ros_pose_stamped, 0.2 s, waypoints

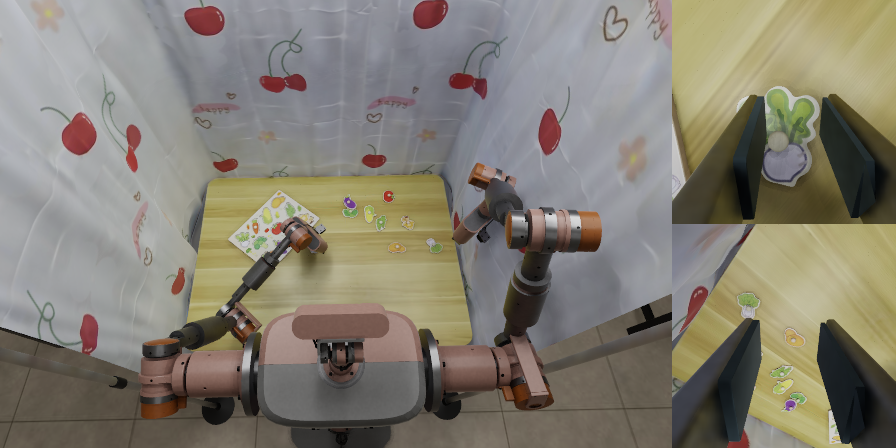R 397 -376 329, 5 8 -100, -66 75 3, 28. L 532 65 50, 26 -31 -91, -77 -64 -1, 26. Camera -122 6 1382, 48 0 -88, -2 -100 -1
right_pose: {position: {x: 0.3970, y: -0.3756, z: 0.3286}, orientation: {x: -0.349, y: 0.936, z: 0.031, w: 0.036}}
right_gripper: {position: 0.0275}
left_pose: {position: {x: 0.5316, y: 0.0648, z: 0.0501}, orientation: {x: 0.885, y: -0.418, z: 0.189, w: 0.084}}
left_gripper: {position: 0.0262}

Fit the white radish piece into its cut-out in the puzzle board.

right_pose: {position: {x: 0.3972, y: -0.3755, z: 0.3289}, orientation: {x: -0.349, y: 0.936, z: 0.031, w: 0.036}}
right_gripper: {position: 0.0268}
left_pose: {position: {x: 0.5257, y: 0.0893, z: 0.0493}, orientation: {x: 0.890, y: -0.414, z: 0.173, w: 0.079}}
left_gripper: {position: 0.0257}
